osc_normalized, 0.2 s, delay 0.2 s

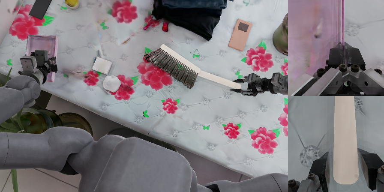R 490 -263 9, -9 64 -77, 99 14 0, 38. L 287 526 95, 61 22 -76, 34 -94 0, 3. Camera 114 32 1093, 16 7 -98, 38 -93 0

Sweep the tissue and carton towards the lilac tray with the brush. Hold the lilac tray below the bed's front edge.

[0.027, 0.155, -0.001, -0.003, 0.004, 0.042, 1.00, -0.104, -0.066, 0.004, -0.005, -0.004, -0.221, 1.00]
